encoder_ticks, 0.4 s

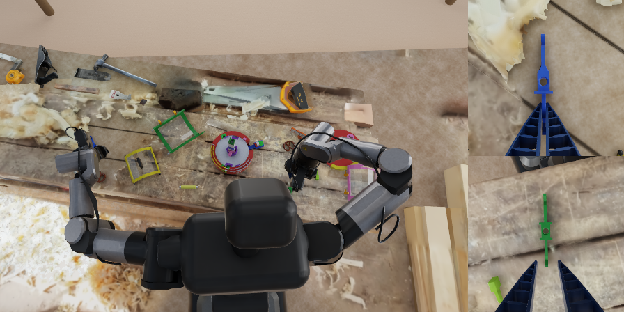R joints -91 -79 103 -114 74 -63 -21, 266 -237 60, -24 9 -97, 36 93 0, 28. L joints -17 65 -6 -68 -120 -58 -105, 415 591 15, 40 19 -90, 44 -90 0, 5. Camera -14 33 1271, 30 -2 -95, -5 -100 1
1008,1152,3219,756,2893,1332,1807,28,1859,2789,1985,1273,688,1384,855,5

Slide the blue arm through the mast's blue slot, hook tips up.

1008,1152,3219,756,2893,1332,1807,27,1862,2807,1995,1255,698,1366,845,0
